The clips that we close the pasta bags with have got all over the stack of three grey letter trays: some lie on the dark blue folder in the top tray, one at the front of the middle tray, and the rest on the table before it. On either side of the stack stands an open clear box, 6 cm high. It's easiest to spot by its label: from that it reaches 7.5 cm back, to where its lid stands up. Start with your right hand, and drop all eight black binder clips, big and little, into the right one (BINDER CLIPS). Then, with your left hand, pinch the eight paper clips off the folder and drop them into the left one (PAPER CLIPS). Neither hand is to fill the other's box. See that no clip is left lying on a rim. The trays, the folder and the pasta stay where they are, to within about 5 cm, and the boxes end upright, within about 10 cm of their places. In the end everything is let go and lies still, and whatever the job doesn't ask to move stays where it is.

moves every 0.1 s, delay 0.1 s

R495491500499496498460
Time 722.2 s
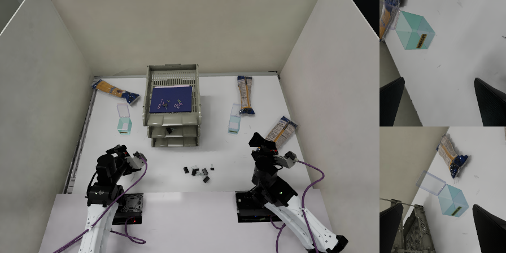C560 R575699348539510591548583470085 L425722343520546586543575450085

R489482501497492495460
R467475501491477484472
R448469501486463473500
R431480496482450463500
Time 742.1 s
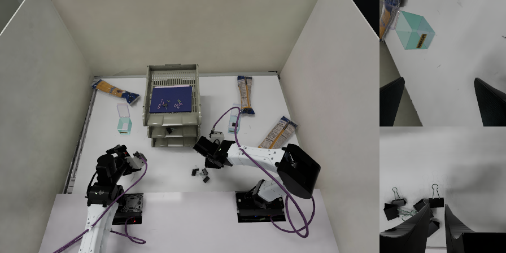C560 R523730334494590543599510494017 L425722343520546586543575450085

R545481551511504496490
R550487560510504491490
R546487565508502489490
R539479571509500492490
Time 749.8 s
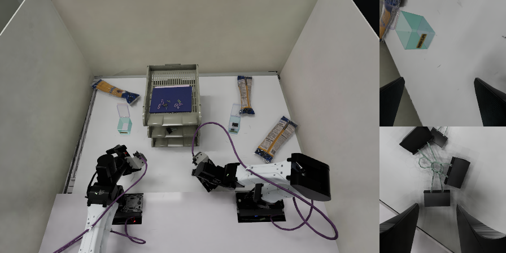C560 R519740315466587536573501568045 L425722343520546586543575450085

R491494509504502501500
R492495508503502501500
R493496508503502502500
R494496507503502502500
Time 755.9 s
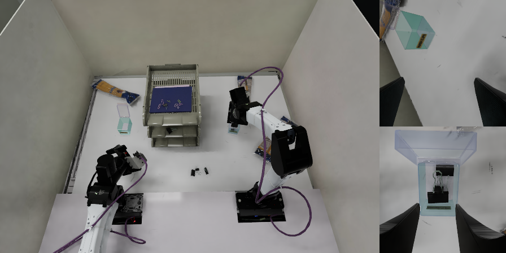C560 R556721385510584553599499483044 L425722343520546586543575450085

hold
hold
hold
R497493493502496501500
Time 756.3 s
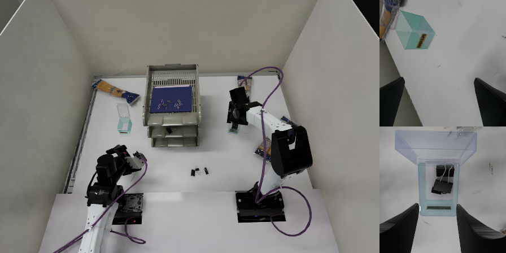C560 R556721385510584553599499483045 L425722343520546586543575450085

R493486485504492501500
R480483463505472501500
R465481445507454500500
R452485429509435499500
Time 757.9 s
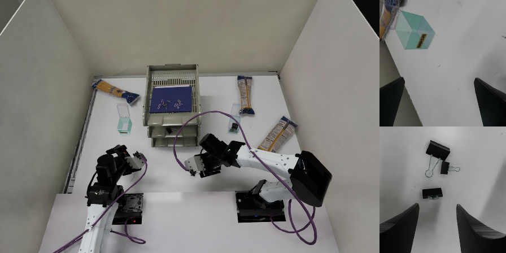C560 R516729326453588499469484594045 L425722343520546586543575450085

R502507500495498497500
R501504497495498498500
R500502494495498499500
R499501494495498500500
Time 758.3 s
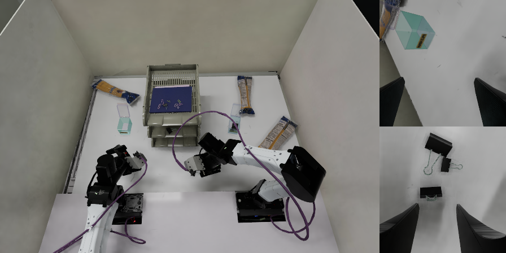C560 R517732328456590497467487593045 L425722343520546586543575450085

R499500494495499500500
R499500493495499500500
R498500493495499500500
R498500494496499500500
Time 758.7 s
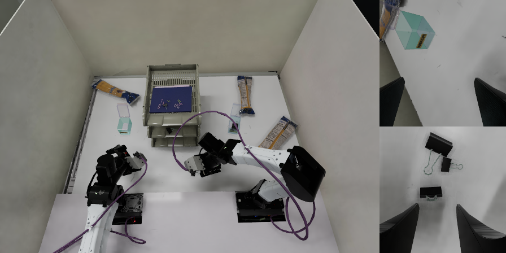C560 R517732328456590497467487593045 L425722343520546586543575450085

R499500495497499500500
R500500496
R501500498
hold
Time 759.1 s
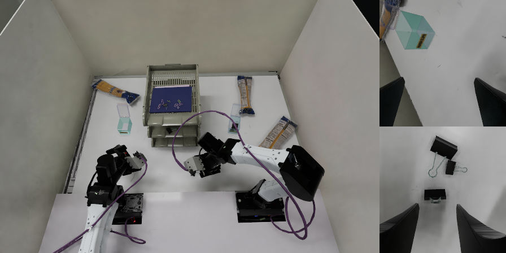C560 R517732326456590493466490594045 L425722343520546586543575450085

hold
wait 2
R498504500498500497500
R496508500497500495500
R496515500495500493500
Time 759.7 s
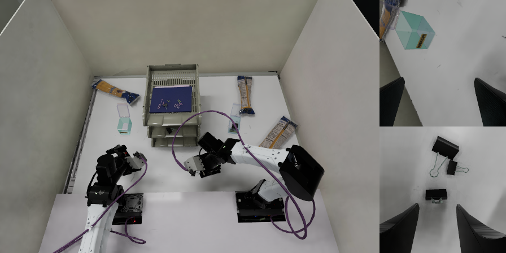C560 R516732326457590493466491594045 L425722343520546586543575450085

R500520499494501492500
R502518497495501492500
R502514497496500494500
R501508498498500496500
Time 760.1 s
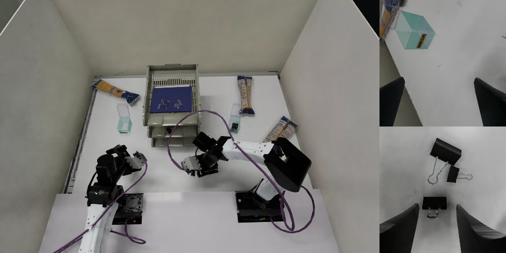C560 R516737327464592487465499594045 L425722343520546586543575450085

R501505498
R501504498
R501504498
R501504498
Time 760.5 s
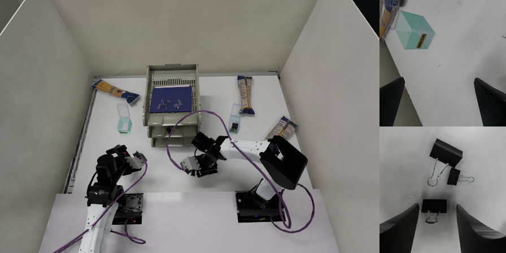C560 R516739327466593486465501594045 L425722343520546586543575450085

R501504498
R501503498500501499460
R501503498500501500460
R501503498500501500467
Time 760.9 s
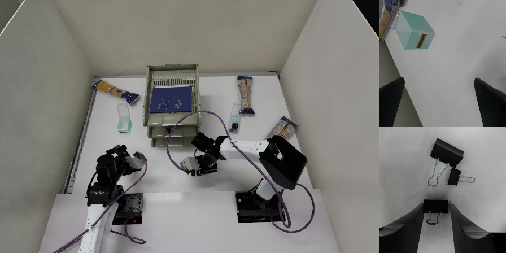C560 R516739327466593486465501594031 L425722343520546586543575450085

R501503498500500500472
R501503498500500499472
R503503498500500499472
R503503498
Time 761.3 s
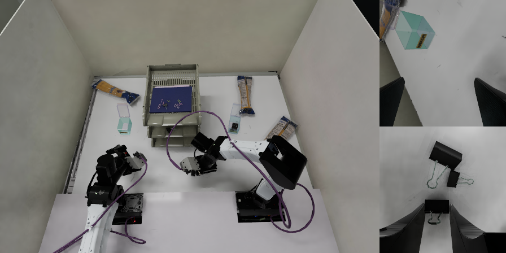C560 R515739326465593486465501594029 L425722343520546586543575450085

R504502499
R504502499
R504502499
R504502499
R504502499
R504502499
R504502499
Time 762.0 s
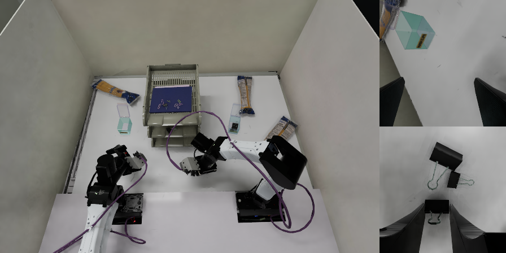C560 R515739326465593487465500594029 L425722343520546586543575450085

R503502499
R504502499
R504502499
R504502499
R504502499
R503497499501500500490
R503491499502500502490
R503487499503500504490
R502484500504500505490
R498474508508504509490
R495467515511508512490
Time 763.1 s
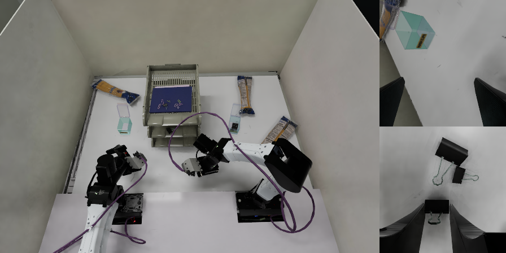C560 R517737325462592489466497594029 L425722343520546586543575450085

R497451536519523521490
R498438555526537529490
R506427571529551537490
R511419579530559543490
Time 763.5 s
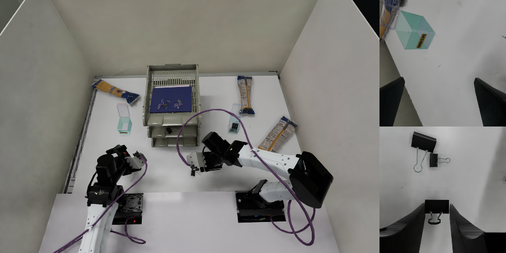C560 R519724335445581519494474596029 L425722343520546586543575450085

R521418581527563548490
R531417581525564551490
R544421580523565554490
R555423579523566555490
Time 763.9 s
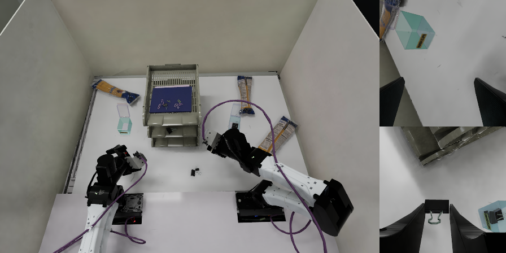C560 R526710352443552564553464577029 L425722343520546586543575450085

R562447578519565550490
R566467577516563544490
R557500569509554532490
R549525559502545522490
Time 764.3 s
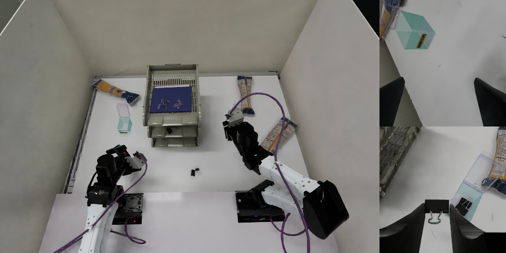C560 R544703373481528594596486524029 L425722343520546586543575450085

R535525543502533515490
R525512535505525511490
R514494529509517508490
R509485527510513507490
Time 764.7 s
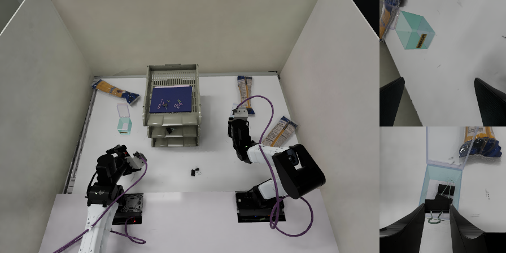C560 R555723381508539592600493494029 L425722343520546586543575450085

R505478525511509505490
R505479523509508504490
R504478521509506504490
R503477520509505503490
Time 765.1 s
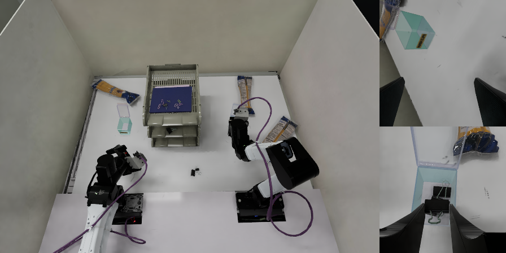C560 R557725383513539591599495488029 L425722343520546586543575450085

R502476518509505503490
R502476518509504503490
R502476517508504502490
R502477517508504502490
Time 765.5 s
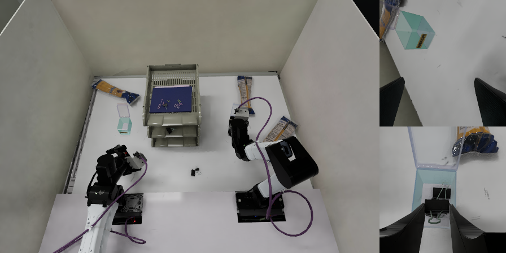C560 R557725384514539591599496487029 L425722343520546586543575450085

R501479516508504502490
R501485510506503502490
R501494504503502501490
hold
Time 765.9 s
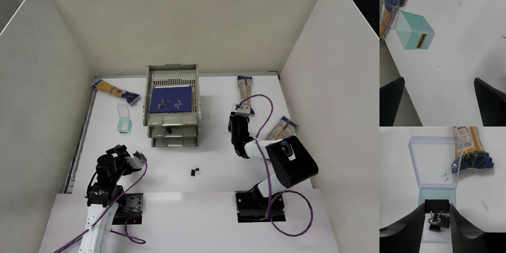C560 R558719388516532593599499483029 L425722343520546586543575450085

hold
hold
hold
R499501500499499500518
R499501500499499500518
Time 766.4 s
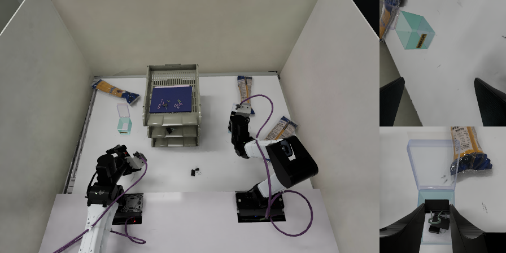C560 R558719388517532593598499483029 L425722343520546586543575450085

R499501500499499500517
hold
hold
hold
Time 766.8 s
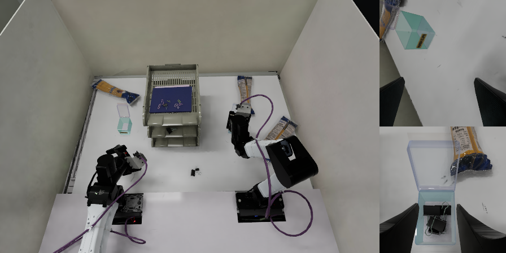C560 R558719388517531593598499482046 L425722343520546586543575450085

R499502499
R495494493500496500500
R492486486501493500500
R479474468503483499500
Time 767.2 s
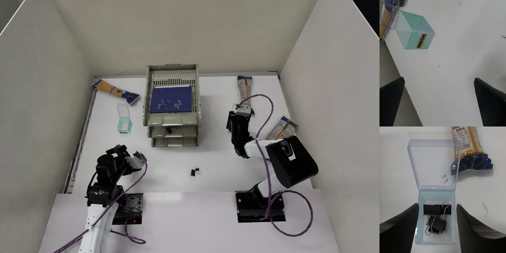C560 R557719388516532593599499483046 L425722343520546586543575450085

R467467450503474498500
R450486432497462492500
R441509425490454486500
R437537424482449478500
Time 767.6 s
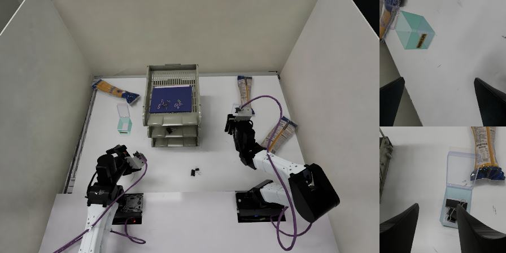C560 R547703376493522597600503507046 L425722343520546586543575450085

R437556422478446471500
R438559421477444469500
R438553420479442469500
R437541422481441471500
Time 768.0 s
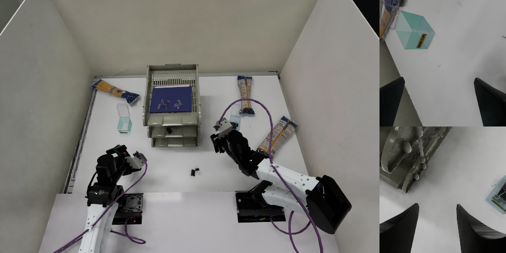C560 R526713355453544576582490556046 L425722343520546586543575450085

R436532424483440474500
R444532430484446477500
R454534435485451479500
R471533451488464483500
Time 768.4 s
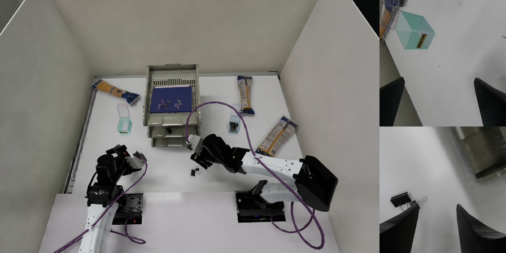C560 R506723336436569534537489592046 L425722343520546586543575450085

R484529464490474487500
R495520477494484492500
R499513485496489494500
R499507489498492497500
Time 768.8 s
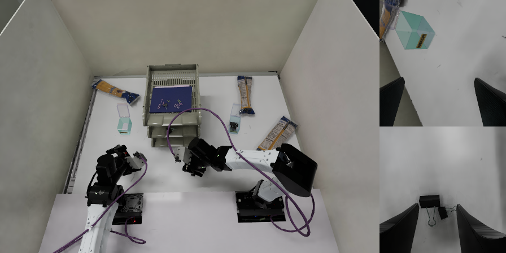C560 R500731327441580513515496599046 L425722343520546586543575450085

R498503491499494498500
R499502491499495499500
R499502492499495499500
R499502492499495499500
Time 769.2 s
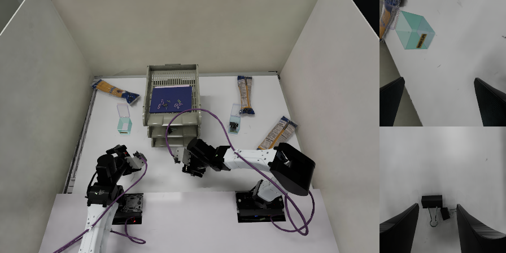C560 R500732327442581510513496599046 L425722343520546586543575450085

R499502492499495499500
R500502493499496499500
R500501495499497500500
R501501498
hold
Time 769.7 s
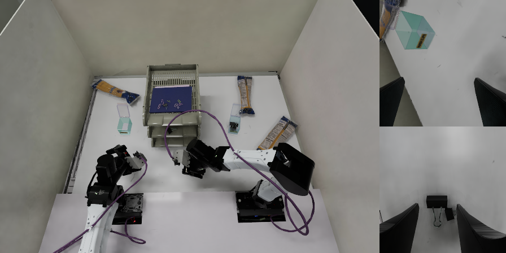C560 R499732325442581507509497600046 L425722343520546586543575450085

hold
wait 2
R501509501499500496500
R501517501497500493500
R501520501497500492500
